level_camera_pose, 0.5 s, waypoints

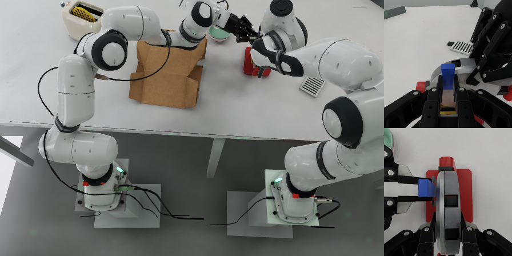R 310 982 812, 8 94 33, 99 -2 -17, 31. L 283 969 861, 89 42 -16, -18 0 -98, 18. Camera 1129, 1 91 41, 100 -1 0
R578746453508594533599498483031 L571742465589542484482500402018

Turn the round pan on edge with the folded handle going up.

R577745453507594533599498483000 L571744465589542484482500402000
